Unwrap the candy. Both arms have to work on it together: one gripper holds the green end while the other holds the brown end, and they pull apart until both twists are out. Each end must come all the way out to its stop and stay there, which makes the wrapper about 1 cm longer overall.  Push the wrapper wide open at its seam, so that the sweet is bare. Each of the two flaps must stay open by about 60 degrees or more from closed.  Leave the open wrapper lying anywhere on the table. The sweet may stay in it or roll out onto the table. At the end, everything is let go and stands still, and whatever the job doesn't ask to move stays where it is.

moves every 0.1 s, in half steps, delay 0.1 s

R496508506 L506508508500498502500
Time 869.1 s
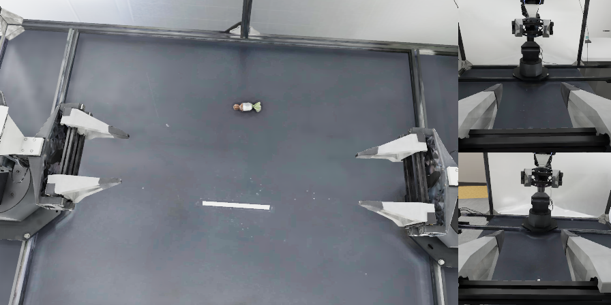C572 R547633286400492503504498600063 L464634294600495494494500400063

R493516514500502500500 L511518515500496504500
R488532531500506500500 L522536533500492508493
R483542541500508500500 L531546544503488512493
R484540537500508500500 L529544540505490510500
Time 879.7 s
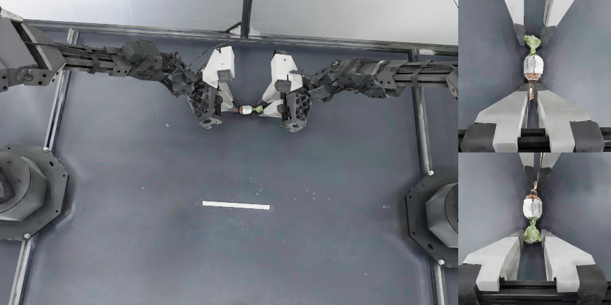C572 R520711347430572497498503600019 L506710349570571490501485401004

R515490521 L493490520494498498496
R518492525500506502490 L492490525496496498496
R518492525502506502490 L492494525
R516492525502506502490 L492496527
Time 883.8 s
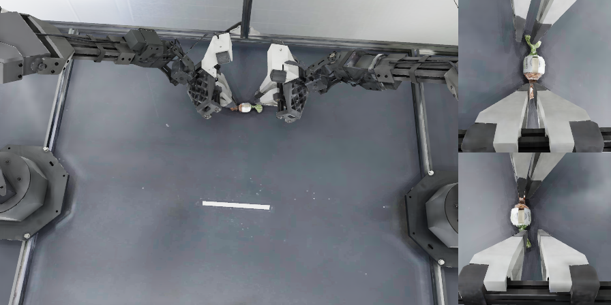C572 R518709353431572502501499600011 L505711352570567478502467406004

R484490497
R490494499
R496496500
hold
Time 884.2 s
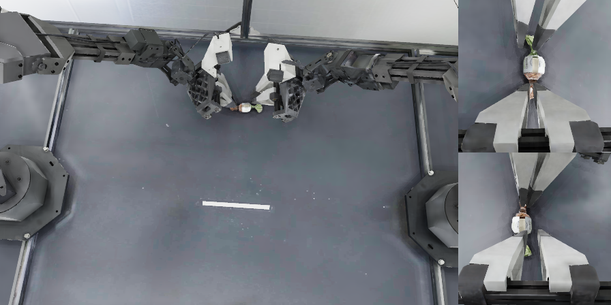C572 R516708353430571501500499600011 L505711352570568478502467406004

hold
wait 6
R490500499500500500512
R482502499500500500512
R482504499500500500507
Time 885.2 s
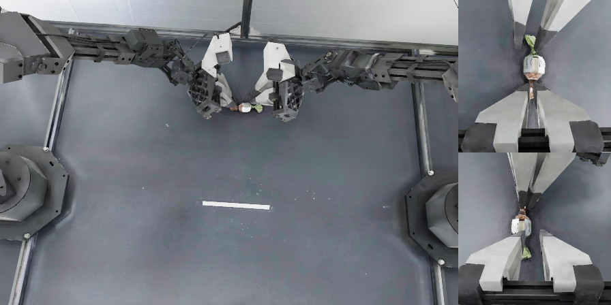C572 R515708353429571501501499600018 L505711352571567478502467406003

R484506499
R492508502
R496510500
R500512502
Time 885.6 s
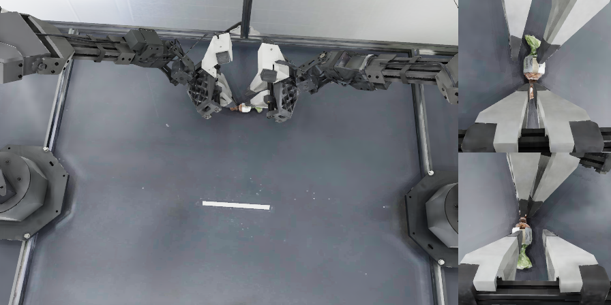C572 R513709353429571501501499600022 L505711352571567478502467406003

R500510502
R500508500
R500506502
R500506500
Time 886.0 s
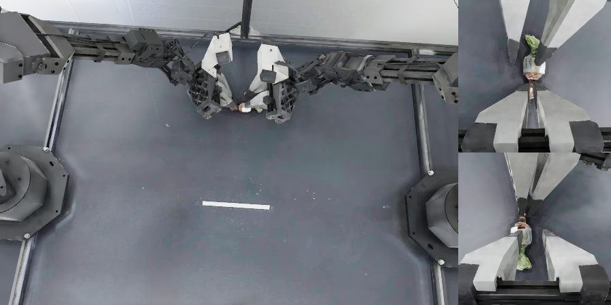C572 R513710353429571501501500600022 L505711352571567478502467406003

R500504500
R500504500502498498511
R500506500502498498511
R502508498502498498514
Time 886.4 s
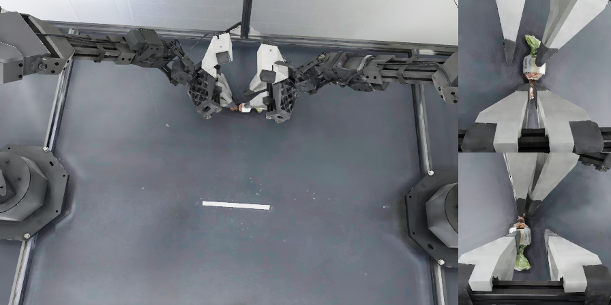C572 R512710353429571501501499600029 L505711352570568478502467406003

R502508498502500498509
R502506498500498500512
R502508496500498500508
R502508496500498498510
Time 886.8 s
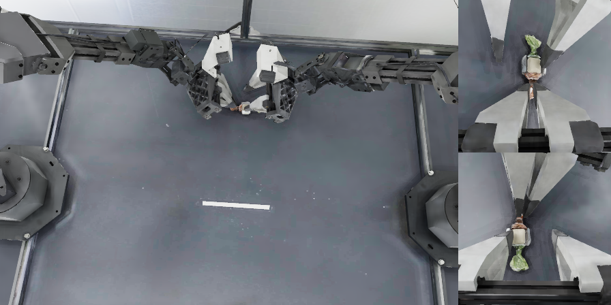C572 R512710354429570502501499600045 L505711352570568478502467406003

R504508498500500498506
R502506496500498498507
R502504498500500500505
R502504496
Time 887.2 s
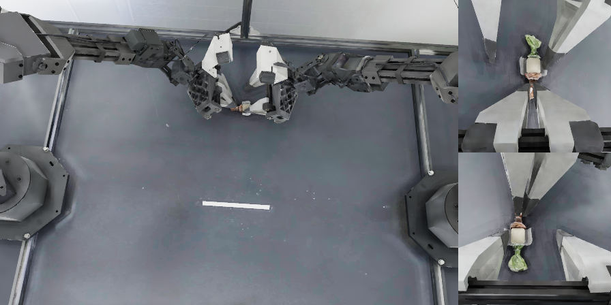C572 R512711354429571502501498600054 L506711351571567478502467406003

R502502496
R502504496498500498492
R502502494500498498492
R502496496500498500494
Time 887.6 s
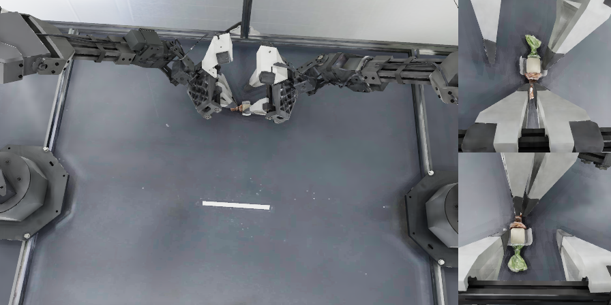C572 R512711354430571502501498600051 L506711351571567478502467406003

R502488498
R508478500
R514466499
R522462501
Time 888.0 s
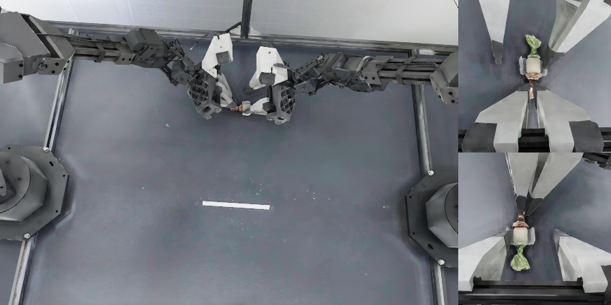C572 R513711353430571501500499600047 L506711351571567478502467406003

R528460504
R523468509
R515478511
R509486509
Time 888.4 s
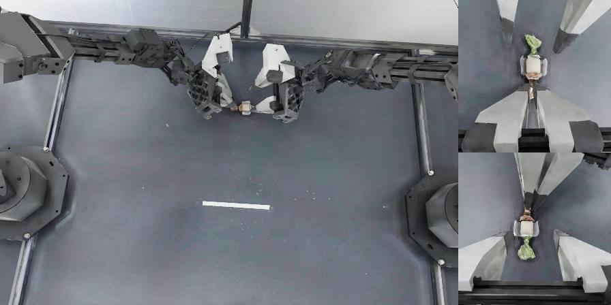C572 R516707352430571500499499600047 L506711352570568478502467406003

R507486510
R506486508
R504486508
R504488508
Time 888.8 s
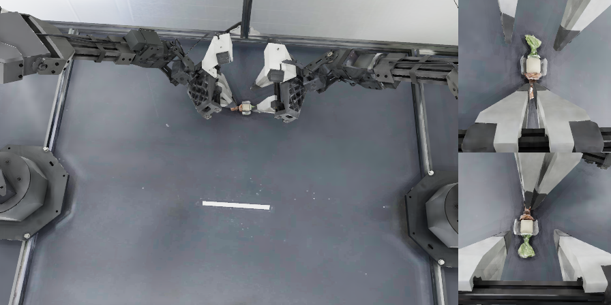C572 R516706352430571500499499600047 L506711352570568478502467406003

R502494506
R502498504
hold
hold
